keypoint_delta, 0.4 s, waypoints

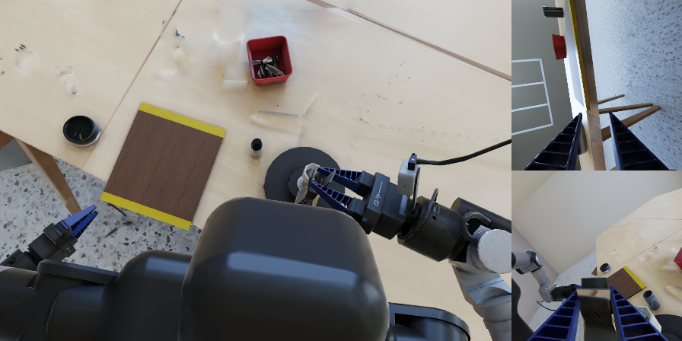R 109 720 146, -88 -3 47, 38 54 75, 38. L -370 981 119, 66 31 68, -21 95 -22, 37. Camera 983, 0 98 22, 100 0 0

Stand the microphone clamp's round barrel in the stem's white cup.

R489502502514520528485476472 L500500500501496501499504499
